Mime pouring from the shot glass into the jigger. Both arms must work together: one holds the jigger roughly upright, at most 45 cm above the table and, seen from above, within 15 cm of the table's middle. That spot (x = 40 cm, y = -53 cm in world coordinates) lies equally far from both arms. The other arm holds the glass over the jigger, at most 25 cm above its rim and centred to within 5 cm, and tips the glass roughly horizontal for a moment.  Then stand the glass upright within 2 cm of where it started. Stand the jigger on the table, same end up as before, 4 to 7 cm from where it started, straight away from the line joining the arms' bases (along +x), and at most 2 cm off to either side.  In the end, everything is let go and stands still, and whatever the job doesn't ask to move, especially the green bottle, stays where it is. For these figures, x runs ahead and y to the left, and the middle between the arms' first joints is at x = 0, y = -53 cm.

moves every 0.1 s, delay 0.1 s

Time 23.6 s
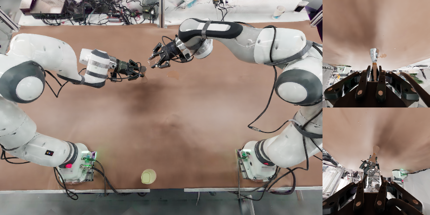C570 R483698385420557482530513406044e606610315 L466728389581558505493500600029e385604310

R559496499489507498490 L408488509501502499490
R559498498494503499490 L410487507502502499490
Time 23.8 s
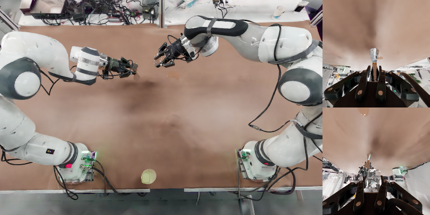C570 R490699386420558481526504403044e608608314 L453729394581558507492500600029e381604311

R558501497496501499490 L413486505
R556504496498499500490 L415487505501502499490
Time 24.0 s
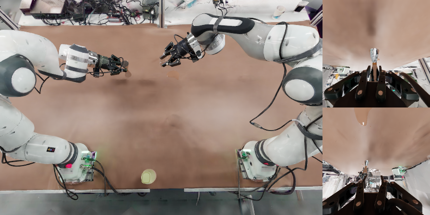C570 R499700388421558480524501403044e611607313 L439728398581558508490500599029e377603311

R555506497 L416488506
R553510497500498500490 L417488509501502499490
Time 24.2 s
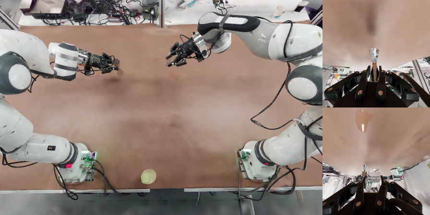C570 R506702389421557479525499403044e613606313 L426727400581558510489499599029e373603311

R552512497 L418489511
R550515497501498500490 L418491513501503499490
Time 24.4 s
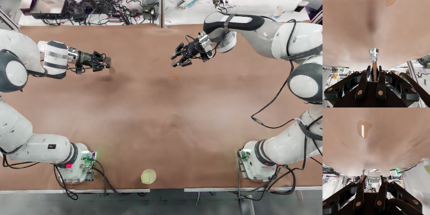C570 R514705390421557478526499403044e615606314 L412725403581558511487499599029e370603311

R549518496501497500490 L418495514501503499490
R546522496 L417499515500503499490
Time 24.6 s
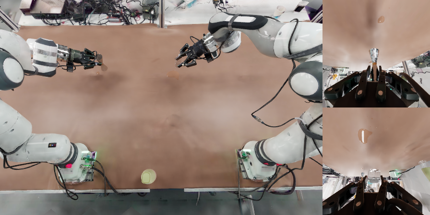C570 R519707391421557478527499404044e617606314 L403723406580558513486498599029e367603311

R544526497500497499490 L417502515500503499490
R541531498500497499490 L417504516500503499490
